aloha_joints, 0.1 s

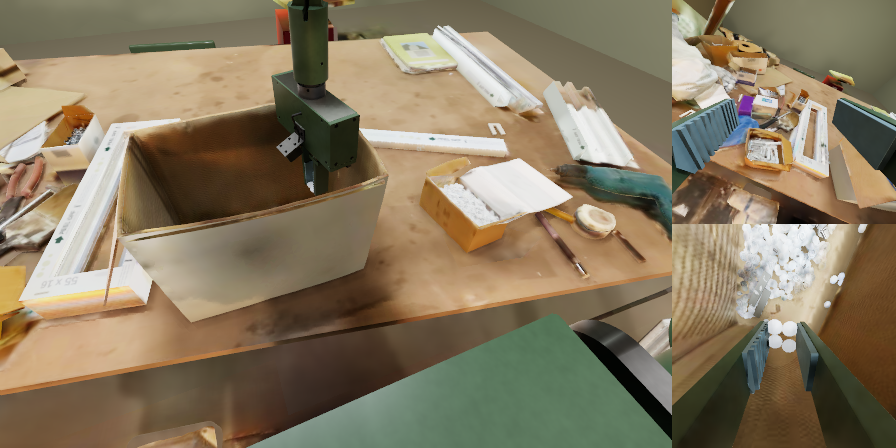R joints 27 80 -16 -80 118 85 -37, 521 -139 143, 0 0 -100, 98 21 0, 24. L joints -20 35 -66 -138 -87 123 -87, 419 472 391, 93 -1 -36, 11 -94 31, 86. Torso joints 522. Base. Head -21 49. Camera 135 -21 493, 61 -25 -75, -36 -93 1
[-0.342, 0.615, -1.144, -2.417, -1.527, 2.148, -1.511, 1.00, 0.463, 1.394, -0.273, -1.397, 2.059, 1.481, -0.651, 0.28, 0.522, 0.000, 0.000, 0.000, -0.361, 0.849]

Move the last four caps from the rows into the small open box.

[-0.342, 0.615, -1.144, -2.417, -1.527, 2.148, -1.511, 1.00, 0.544, 1.398, -0.250, -1.354, 2.127, 1.561, -0.684, 0.25, 0.522, 0.000, 0.000, 0.001, -0.360, 0.846]
